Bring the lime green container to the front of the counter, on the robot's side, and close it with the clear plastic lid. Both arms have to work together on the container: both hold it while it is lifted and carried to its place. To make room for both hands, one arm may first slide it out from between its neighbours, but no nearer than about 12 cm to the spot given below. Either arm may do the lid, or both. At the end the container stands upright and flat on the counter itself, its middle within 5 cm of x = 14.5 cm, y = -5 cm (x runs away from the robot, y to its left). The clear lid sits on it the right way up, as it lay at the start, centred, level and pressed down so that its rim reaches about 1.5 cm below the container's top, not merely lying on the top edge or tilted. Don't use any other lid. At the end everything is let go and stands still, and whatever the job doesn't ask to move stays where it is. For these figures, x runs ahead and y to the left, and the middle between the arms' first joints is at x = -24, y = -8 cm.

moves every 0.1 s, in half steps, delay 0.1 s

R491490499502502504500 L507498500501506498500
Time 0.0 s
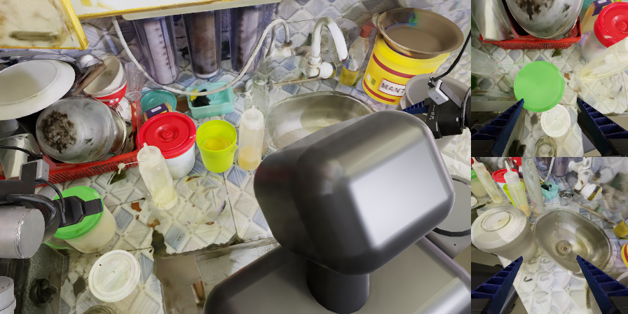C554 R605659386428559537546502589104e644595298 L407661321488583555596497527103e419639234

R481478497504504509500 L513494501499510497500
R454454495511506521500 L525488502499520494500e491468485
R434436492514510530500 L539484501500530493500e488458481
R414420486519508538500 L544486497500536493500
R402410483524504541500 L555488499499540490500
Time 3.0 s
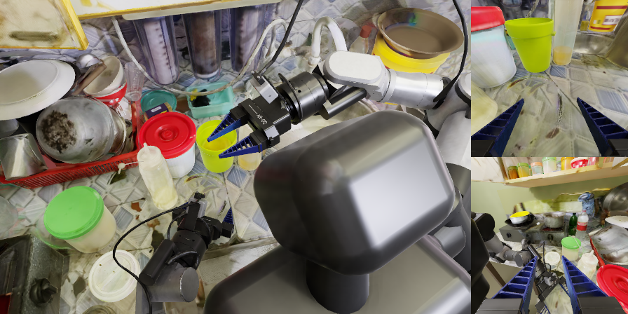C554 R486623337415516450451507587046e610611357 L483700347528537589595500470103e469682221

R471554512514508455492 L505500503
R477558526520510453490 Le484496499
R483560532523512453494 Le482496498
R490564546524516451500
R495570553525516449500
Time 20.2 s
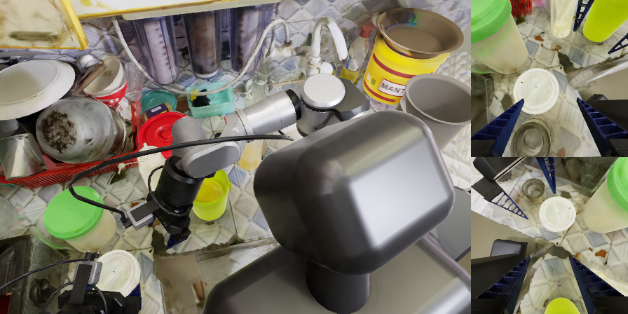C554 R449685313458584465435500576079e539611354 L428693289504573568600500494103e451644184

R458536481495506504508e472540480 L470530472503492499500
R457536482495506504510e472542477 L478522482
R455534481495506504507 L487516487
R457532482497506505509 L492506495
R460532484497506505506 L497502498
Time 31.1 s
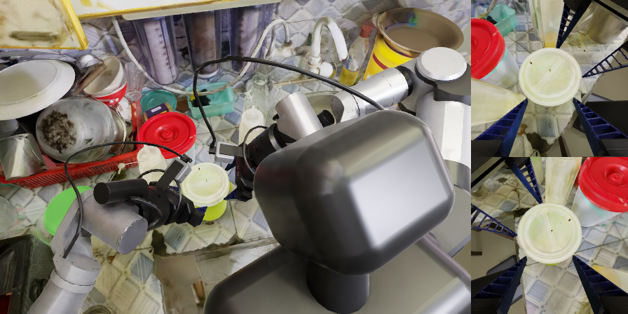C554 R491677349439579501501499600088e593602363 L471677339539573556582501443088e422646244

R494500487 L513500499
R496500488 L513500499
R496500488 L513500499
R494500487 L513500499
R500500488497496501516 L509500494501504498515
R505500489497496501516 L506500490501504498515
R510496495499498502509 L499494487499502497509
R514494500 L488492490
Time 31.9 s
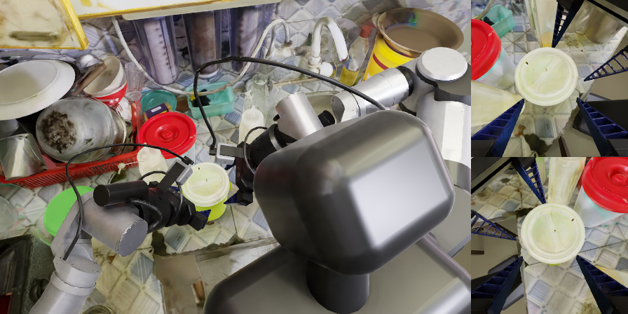C554 R491677347438579499499500600103e594602363 L472677337541572556581500441102e422646242

R527486505 L473484483
R539480510 L465478473
R544476513 L459476472
R543476511 L460476470
R532484509 L469482478
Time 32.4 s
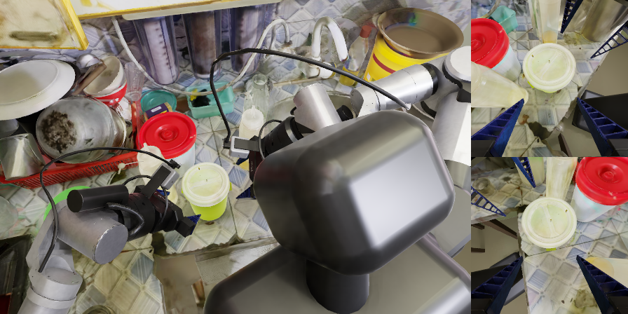C554 R500673349439579499499500600103e603599359 L466673332542572556581499441103e420642236

R520490506 L478488486
R510496499 L488496493
L492498497
hold
hold
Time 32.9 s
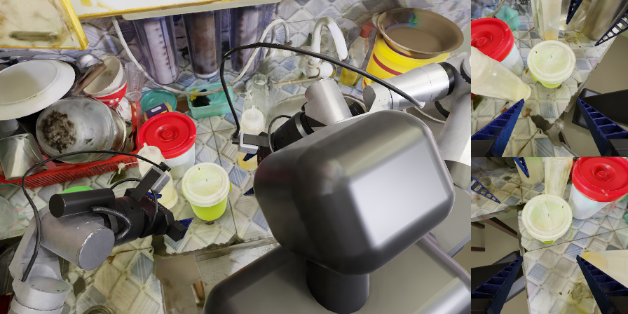C554 R503671350438579499499500600103e608597356 L462671329541572556581499441103e420640232

hold
hold
hold
hold
hold
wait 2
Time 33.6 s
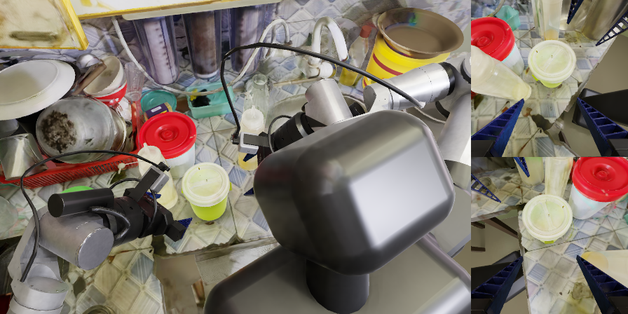C554 R503671350438579499499500600103e608597356 L462671329541572556581499441103e419640232

hold
hold
hold
hold
hold
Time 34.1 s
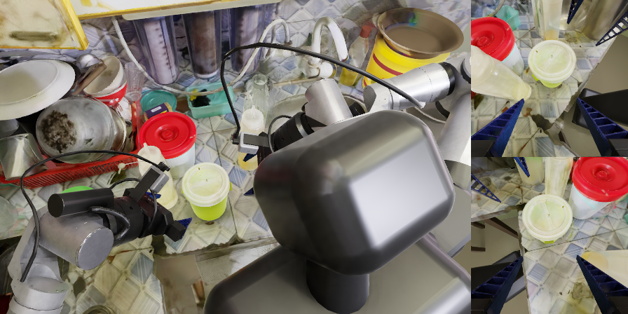C554 R503671350438579499499500600103e608597356 L462671329541572556581499441103e419640232

hold
hold
hold
hold
hold
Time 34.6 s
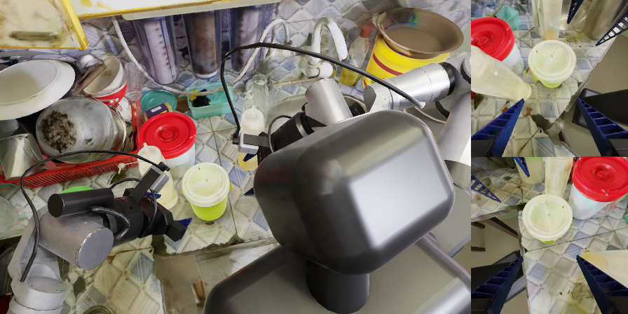C554 R503671350438579499499500600103e608597356 L462671329541572556581499441103e419640232

done
